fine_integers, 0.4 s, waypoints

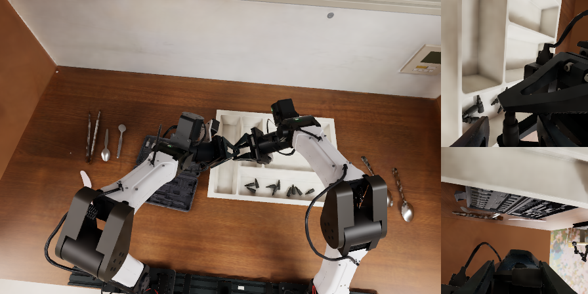R 374 7 137, -13 82 -56, -97 -22 -10, 34. L 370 17 141, 26 -79 -55, 9 -55 83, 36. Camera 58 35 845, 43 3 -90, 10 -99 2
37413,720,13679,-18481,14011,8798,3383,36989,1716,14101,21536,2535,2347,3582

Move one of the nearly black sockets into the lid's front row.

37417,721,13686,-18480,14008,8795,2782,36988,1711,14081,21546,2538,2332,2959
